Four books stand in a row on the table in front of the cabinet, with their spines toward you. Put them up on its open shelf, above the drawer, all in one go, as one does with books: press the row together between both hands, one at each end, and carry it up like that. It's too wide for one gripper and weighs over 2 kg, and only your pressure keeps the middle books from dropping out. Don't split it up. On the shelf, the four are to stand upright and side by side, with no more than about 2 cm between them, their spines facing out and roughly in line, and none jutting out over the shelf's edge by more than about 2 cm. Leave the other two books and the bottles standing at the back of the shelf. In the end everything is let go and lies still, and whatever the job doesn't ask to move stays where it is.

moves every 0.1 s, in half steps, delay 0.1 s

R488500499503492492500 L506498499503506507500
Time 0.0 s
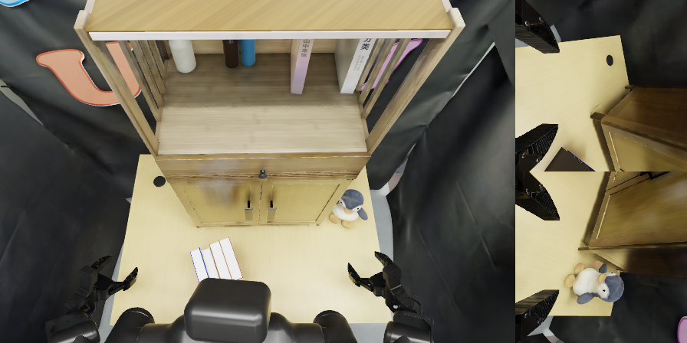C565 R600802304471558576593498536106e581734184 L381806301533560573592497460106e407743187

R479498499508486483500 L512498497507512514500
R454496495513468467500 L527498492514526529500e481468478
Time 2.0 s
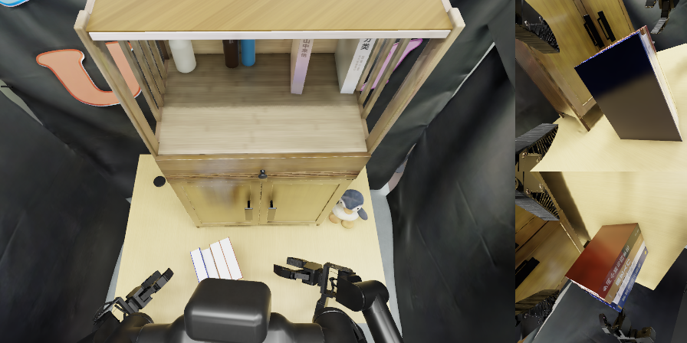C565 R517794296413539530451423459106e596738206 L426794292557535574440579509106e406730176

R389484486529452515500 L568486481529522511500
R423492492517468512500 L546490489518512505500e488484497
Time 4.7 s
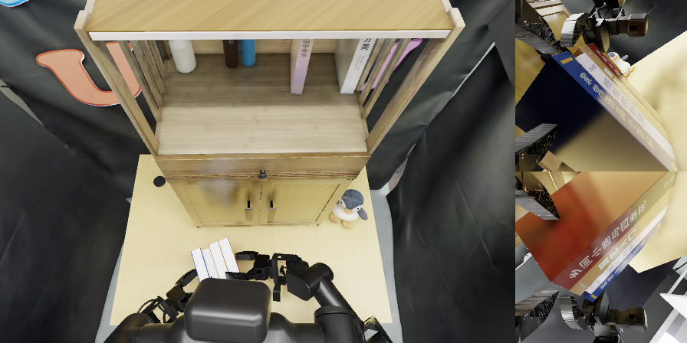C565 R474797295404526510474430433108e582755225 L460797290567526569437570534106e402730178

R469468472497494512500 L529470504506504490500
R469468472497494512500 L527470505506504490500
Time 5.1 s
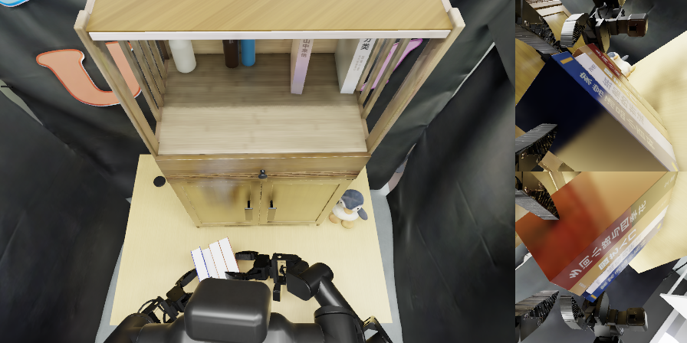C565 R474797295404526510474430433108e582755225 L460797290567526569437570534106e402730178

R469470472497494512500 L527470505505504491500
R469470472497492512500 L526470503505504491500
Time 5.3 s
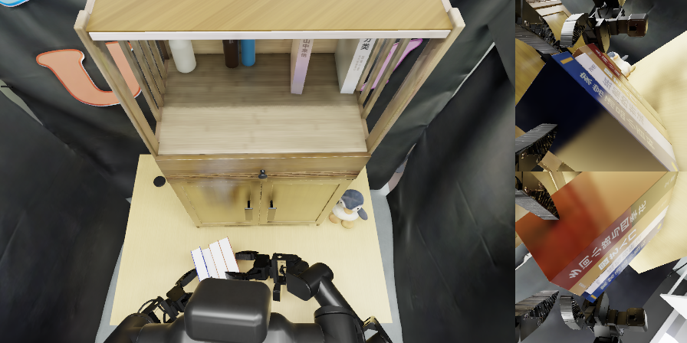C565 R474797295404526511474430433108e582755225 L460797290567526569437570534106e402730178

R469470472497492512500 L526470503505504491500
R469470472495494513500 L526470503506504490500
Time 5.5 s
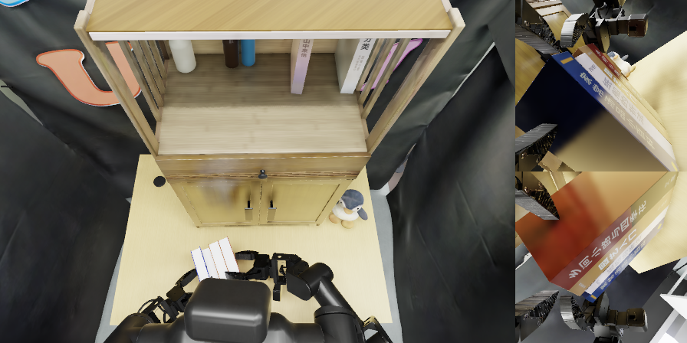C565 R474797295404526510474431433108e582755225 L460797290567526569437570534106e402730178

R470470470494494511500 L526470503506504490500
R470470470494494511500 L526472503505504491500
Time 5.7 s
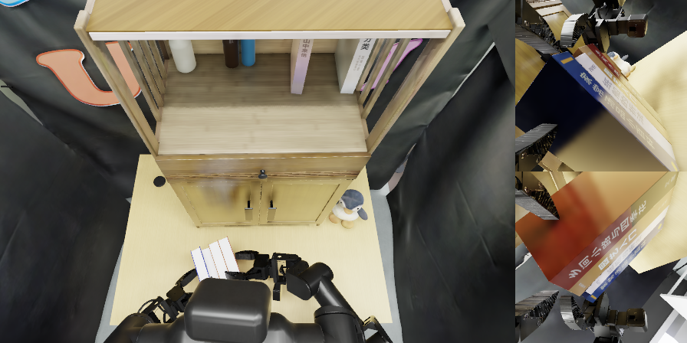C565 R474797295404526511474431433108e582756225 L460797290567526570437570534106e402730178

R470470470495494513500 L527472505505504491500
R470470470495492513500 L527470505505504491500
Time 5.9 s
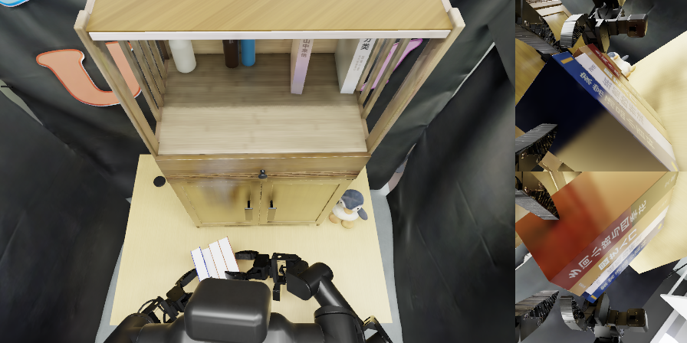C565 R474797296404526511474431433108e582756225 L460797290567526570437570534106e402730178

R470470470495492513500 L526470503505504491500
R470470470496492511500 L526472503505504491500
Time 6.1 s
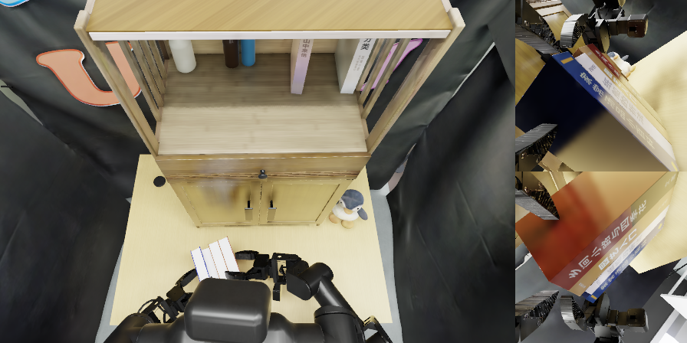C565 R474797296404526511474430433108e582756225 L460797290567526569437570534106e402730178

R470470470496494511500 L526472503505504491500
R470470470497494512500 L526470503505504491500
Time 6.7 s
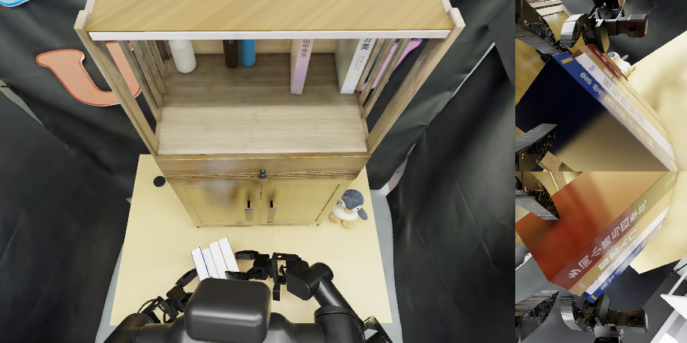C565 R474797296404526511474431433108e582756225 L460797290567526569437570534106e402730178

R470470470494494511500 L526470503505504491500
R470470470497494512500 L526470503505504491500
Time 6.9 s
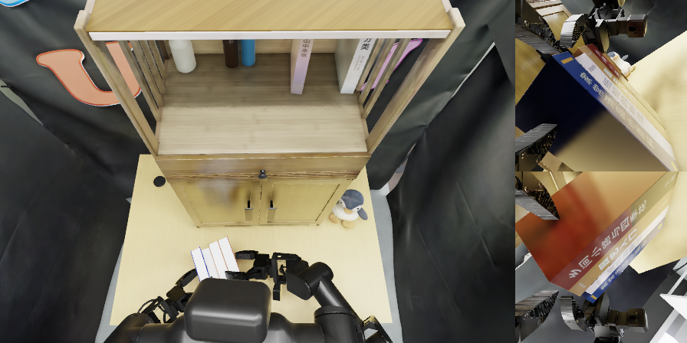C565 R474797296404526510474430433108e582756225 L460797290567526569437570534106e402730178

R470470470497494512500 L526470503506504490500
R471470467494492511500 L526470503506504490500
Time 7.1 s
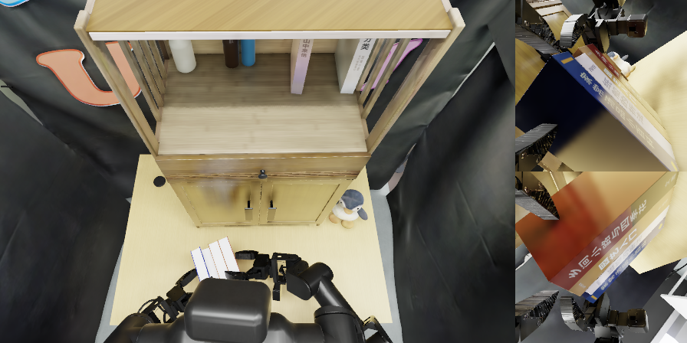C565 R474797296404526511474431433108e582756225 L460797290567526569437570534106e402730178

R471470467494492511500 L526472503505504491500
R470470470495492513500 L526472503505504491500
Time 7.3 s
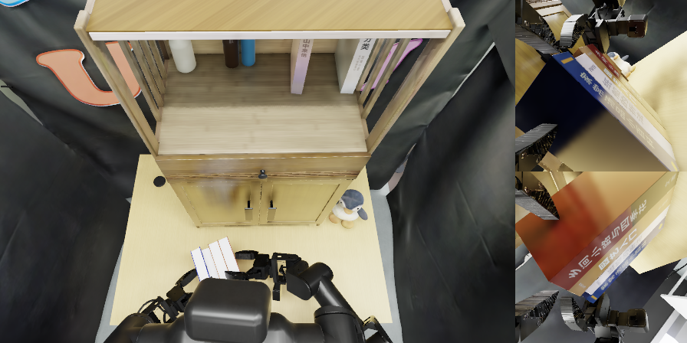C565 R474797296404526511474431433108e582756225 L460797290567526570437570534106e402730178

R472470469497492512500 L526472503505504491500
R471470467497492512500 L526472503505504491500
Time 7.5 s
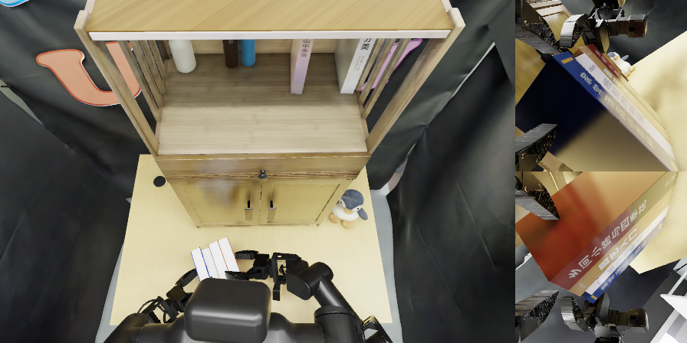C565 R474797296404526511474430433108e582756225 L460797290567526570437570534106e402730178

R469470468496494511500 L526470503505504491500
R470470470494494511500 L526472503505504491500
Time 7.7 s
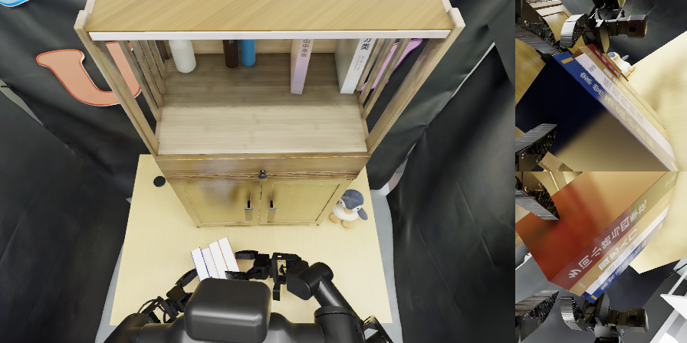C565 R474797296404526511474431433108e582755225 L460797290567526570437570534106e402730178

R472470469495492513500 L526472503505504491500
R472470469495492513500 L526470503505504491500
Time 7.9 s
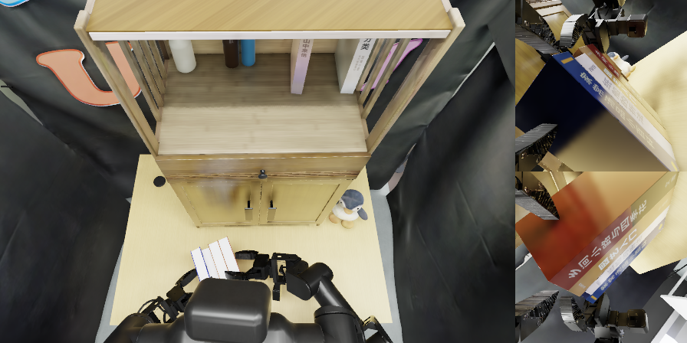C565 R474797296404526511474431433108e582755225 L460797290567526570437570534106e402730178

R471470467494492511500 L526470503505504491500
R469470468494492511500 L526472503505504491500
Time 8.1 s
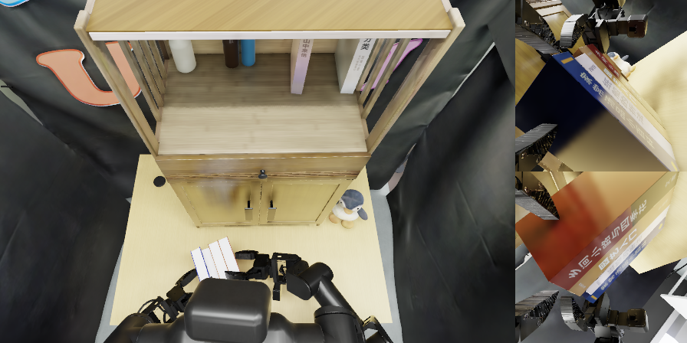C565 R474797296404526511474431433108e582755225 L460797290567526570437570534106e402730178

R470470470495494513500 L526472503505504491500
R472470469495494513500 L526472503505504491500
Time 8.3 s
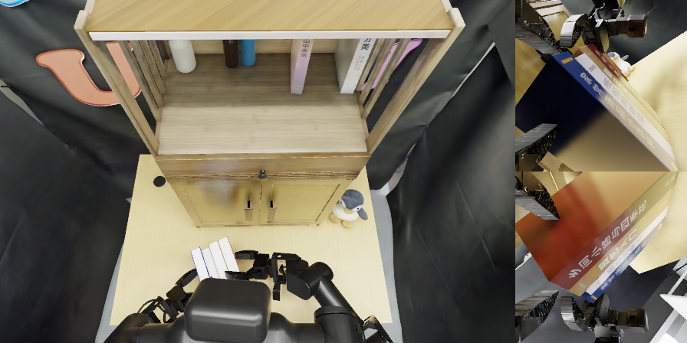C565 R474797296404526511474431433108e582755225 L460797290567526570437570534106e402730178

R471470467495492513500 L526470503505504491500
R471470467496492511500 L526470503505504491500
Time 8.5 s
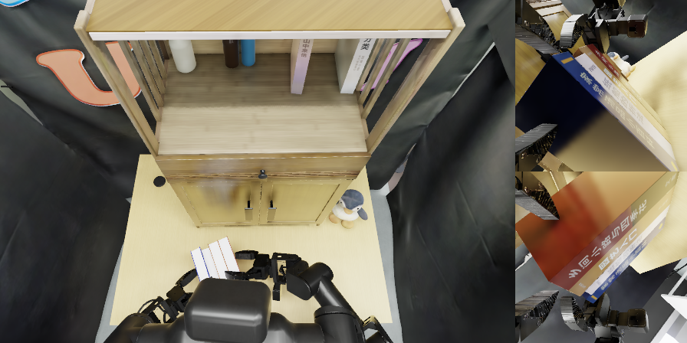C565 R474797296404526511474431433108e582755225 L460797290567526570437570534106e402730178

R471470467496492511500 L526472503505504491500
R468460469495492513500 L527464505506504490500
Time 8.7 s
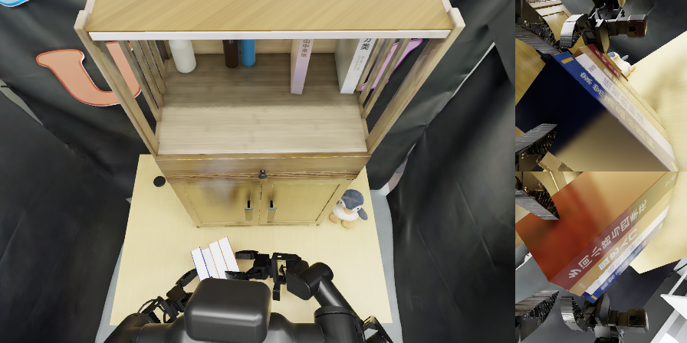C565 R474797296404526511474431433108e583755225 L460797290567526569437570534106e402730178

R465452468496490515500 L530456508508504489500
R462446467496490515500 L532448507508504489500
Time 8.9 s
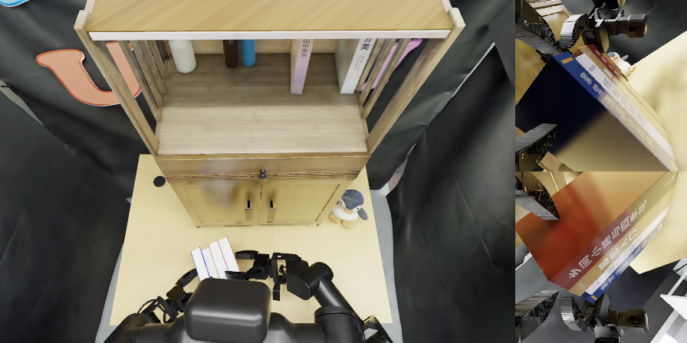C565 R474797296404526511474431433108e583755225 L460797290567526569437570534106e402730178

R462438467497492517500 L532442507508504489500
R466430465497492517500 L533434509507506488500
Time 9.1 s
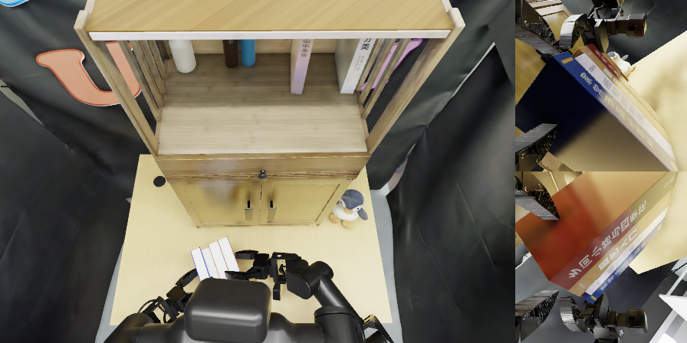C565 R474796296404527510473431433108e583755226 L460796290567526570437570534106e402730178

R470424464495492518500 L535428508507508488500
R483426464495498518500 L547430506508514489500
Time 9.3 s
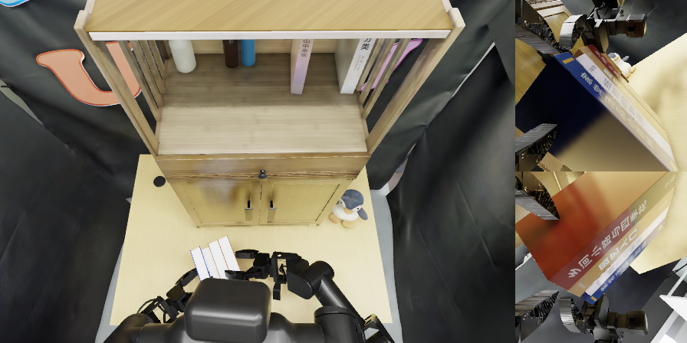C565 R474794296404527511473431433108e584755225 L461794290567527569437570534106e401729177

R496430464495506518500 L559434508508518489500
R503440470495510518500 L564440514507522488500
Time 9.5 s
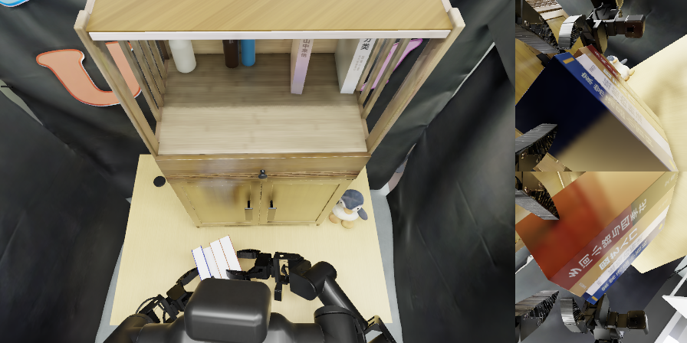C565 R476791296405527514471431434108e585753223 L463792290570527566438570536106e399728178

R504446476497510517500 L567442519507522488500e469530541
R503450483499510516500 L568444523509522487500
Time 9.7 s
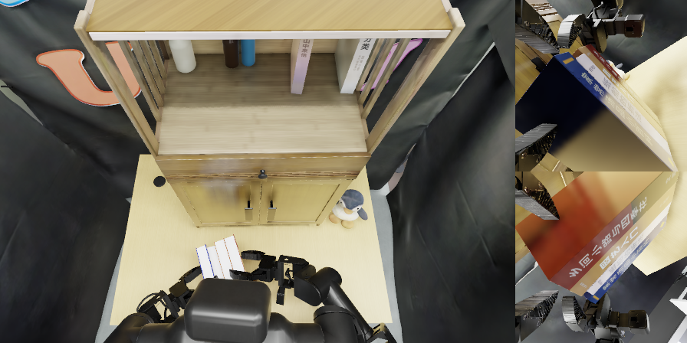C565 R480790296406526520467430436108e587751218 L466791291574528562441570539106e397730181

R503450488498510514500 L571444524508524485500
R503452492496510515500 L573446523506524484500
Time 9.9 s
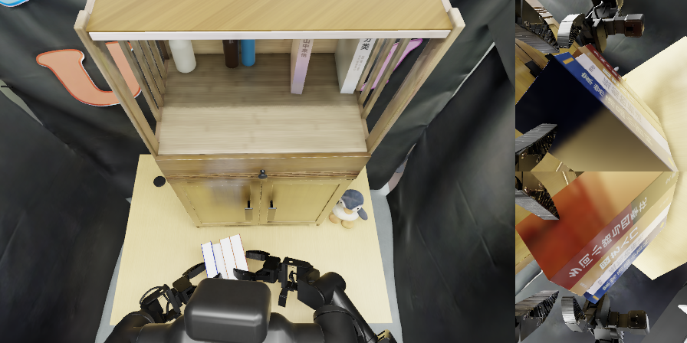C565 R484789298407527526463431438108e588749215 L470790293577528557443570543106e393734186

R500452491497508517500 L569448520506522484500
R489452485499502516500 L556448511506516484500
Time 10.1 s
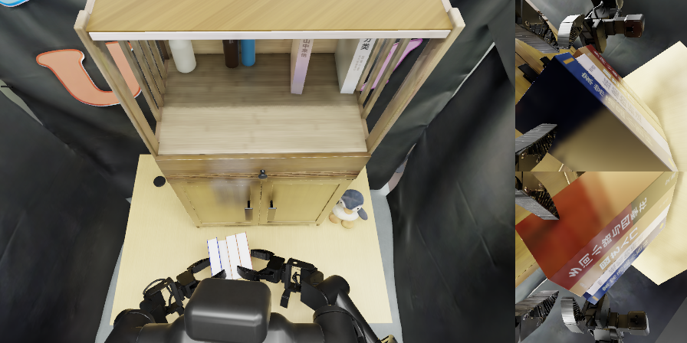C565 R488789300409527532459431441108e589748212 L474790296581527552446570547106e392737191

R483452484499500516500 L552448507506514484500
R482454486499502516500 L552450507504514485500
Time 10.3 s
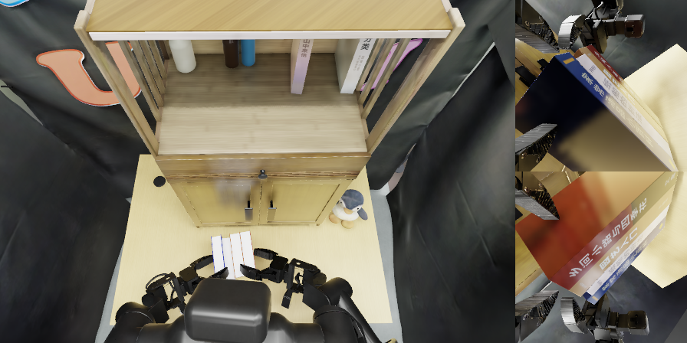C565 R490789301410527535457431442108e589747210 L476789297583527549448570549106e391740195

R482454486499502516500 L552452507504514485500
R477454484501498517500 L547452500504512485500
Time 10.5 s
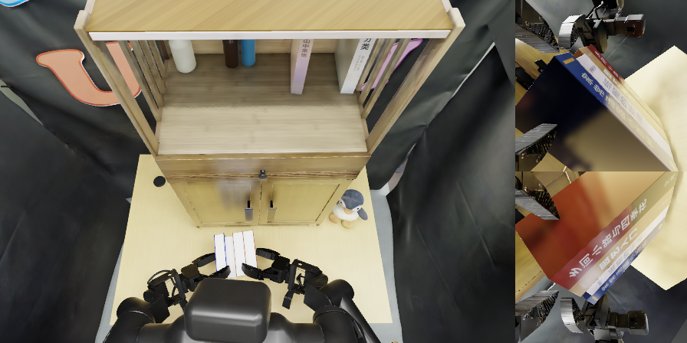C565 R492789301411527538455430444108e590746209 L478789299584527547449570550106e391742197

R473452486501498517500 L543452497504512485500
R473454486501498515500 L544454495503512483500
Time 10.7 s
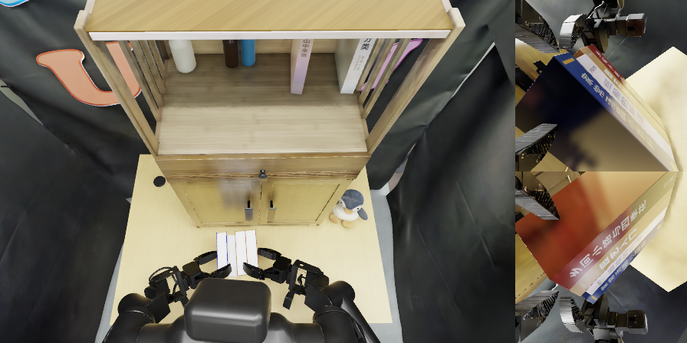C565 R493789302412527539454430445108e590745208 L479788300585527546450570552106e390743200

R473454486501498515500 L546454494501512484500
R474452488501498517500 L545454492501512484500
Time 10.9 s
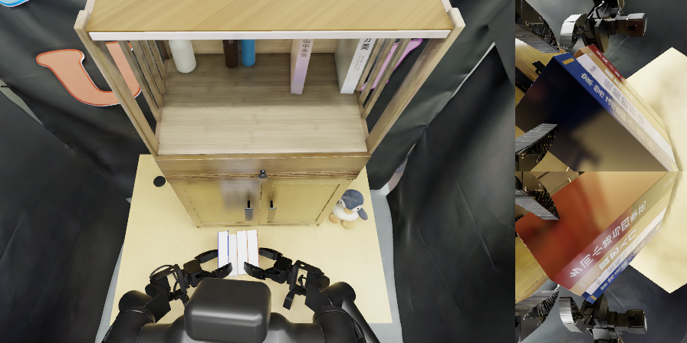C565 R494789302413527540453430446108e590745207 L479789301586527544451570552106e390744202

R473450489501498517500 L545452492503510483500
R472452487501496517500 L544454490503510483500
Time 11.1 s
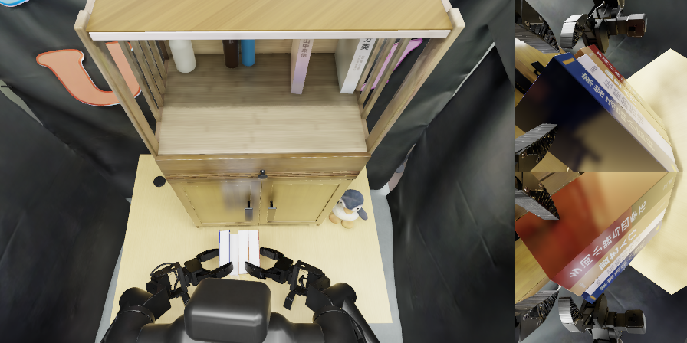C565 R495789303413527542452430446108e589745206 L480788302586527543452570553106e390745203

R469452486501496515500 L541454488501510484500
R466452485501494517500 L537454485501508484500
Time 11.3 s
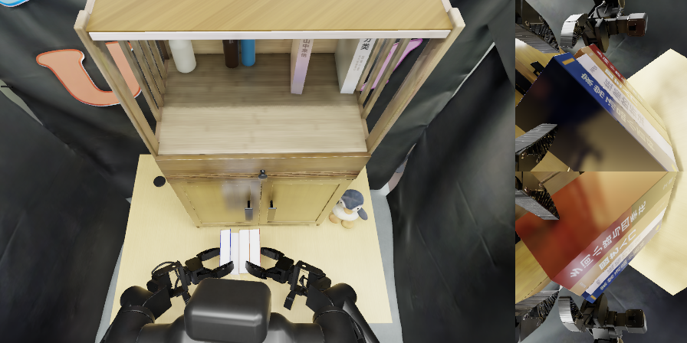C565 R495789303414527543452430447108e589744206 L481788302587527542452570554106e390746204

R466452483501494517500 L536454483501508484500
R464452484503492516500 L536456483501508484500
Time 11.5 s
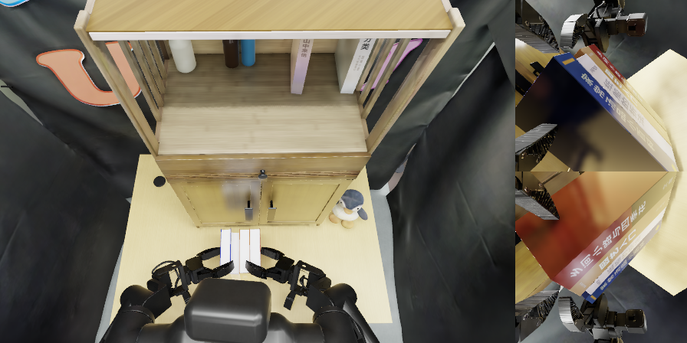C565 R495789303414527543452430447108e589744206 L481788302587527542453570554106e390746205

R464452484503492516500 L536456483501506484500
R464452484503494516500 L536456483501506484500
R465454481501494517500 L536456483501506484500
R465454481501492515500 L536456483501508484500
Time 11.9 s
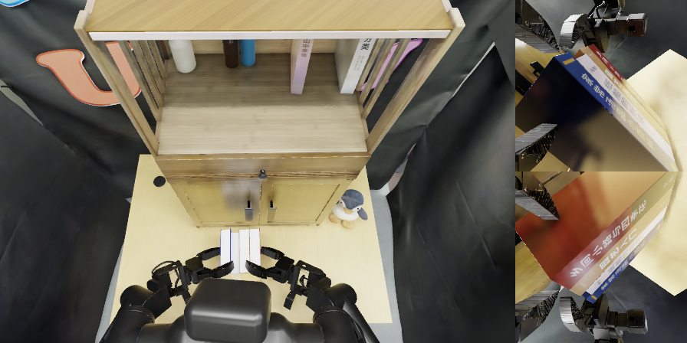C565 R495788303414527543452430447108e589744206 L481788302587527542453570554106e390746204

R465454481501492515500 L537454485501508484500
R463454482503492516500 L537454485503506483500
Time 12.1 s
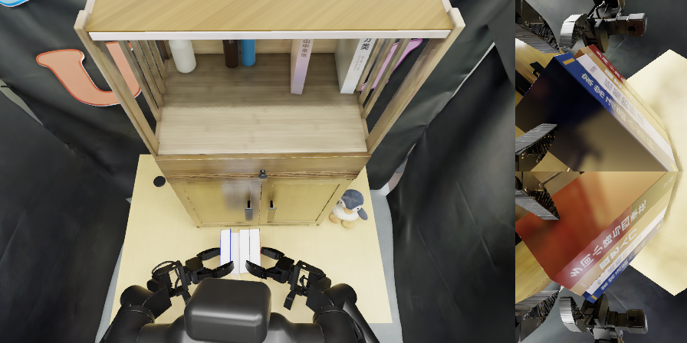C565 R495789303414527543452430447108e589744206 L481788302587527542453570554106e390746204

R464454484503494516500 L535454486503506483500
R465454481501492515500 L536456483501508484500e499500503
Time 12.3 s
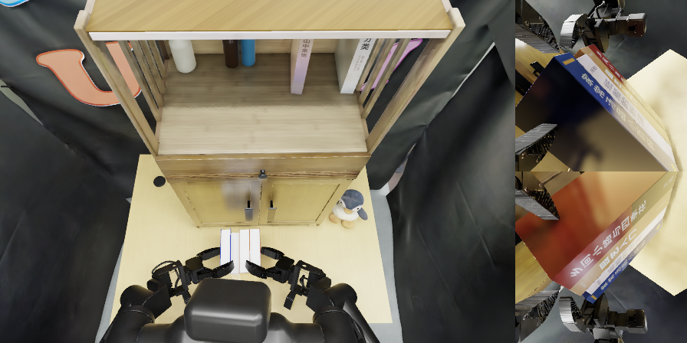C565 R495788303414527543452430447108e590744206 L481788302587527542453570554106e390746205

R464456479501492515500 L535458481501508484500
R465454481501494515500 L536456483501506484500
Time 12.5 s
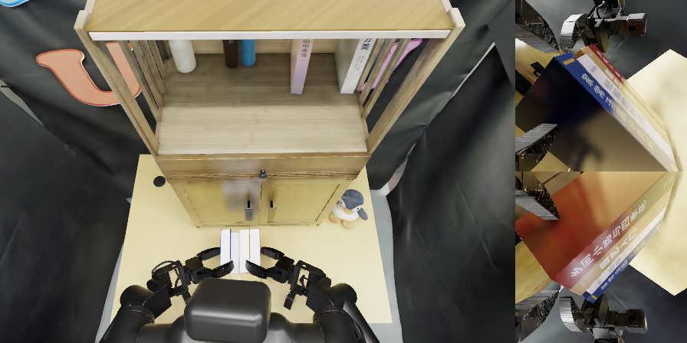C565 R495788303414527543452430447108e590744206 L481788302587527542453570554106e389746205

R464454484503494516500 L537454485501506484500
R466454483503494516500 L536456483501506484500
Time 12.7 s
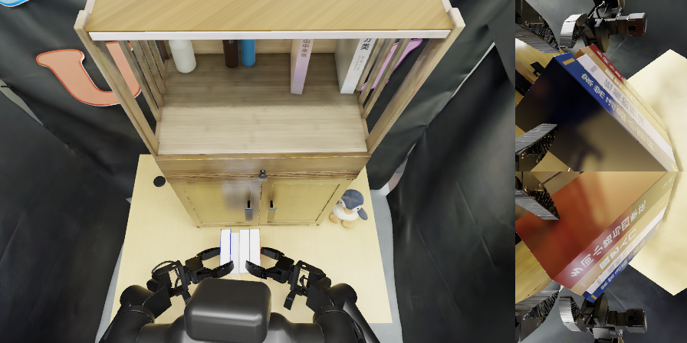C565 R495788303414527543452430447108e590744206 L481788302587527542453570554106e389746205

R466454483501492517500 L536454483502508486500
R465456481501492515500 L536454483502508486500
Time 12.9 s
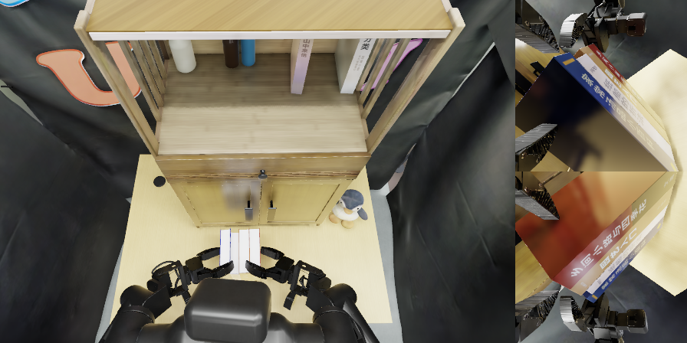C565 R495788303414527543452430447108e590744206 L481788302587527542453570554106e389746205

R465456481501492515500 L537454485501508484500
R466454483501494515500 L537452485503506483500
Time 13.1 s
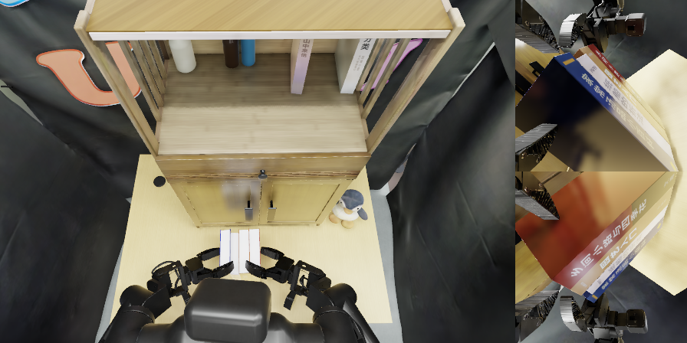C565 R495788303414527543452430447108e590744206 L481789302587527542452570554106e389746205

R466454483501494515500 L537452485503506483500
R465456481502492514500 L537454485503506483500
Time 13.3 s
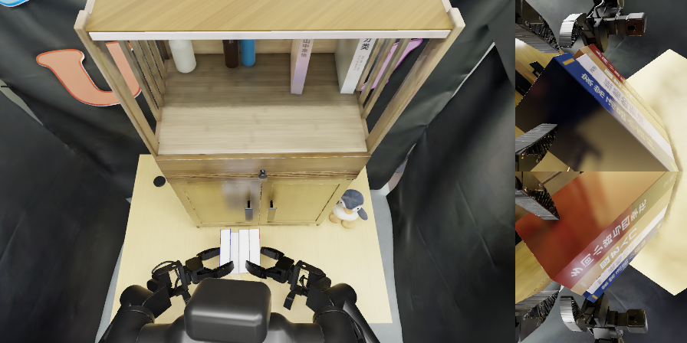C565 R495788303414527543452430447108e590744206 L481788302587527542452570554106e389746205

R465456481503492516500 L537454485501508484500
R465456481503492516500 L537454485501508484500
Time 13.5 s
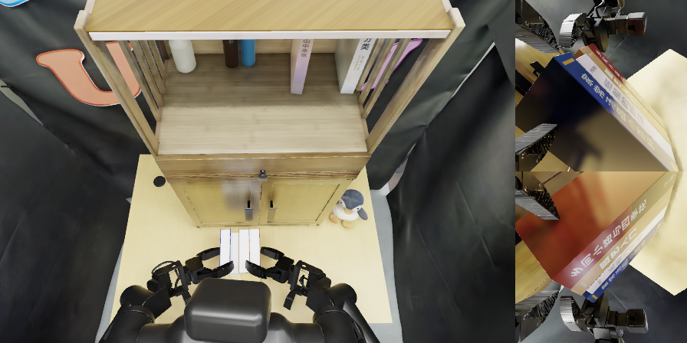C565 R495788303414527543452430447108e590744206 L481788302587527542452570554106e389746205

R465456481501492515500 L536454483501508484500
R464456479501492515500 L536454483501506484500
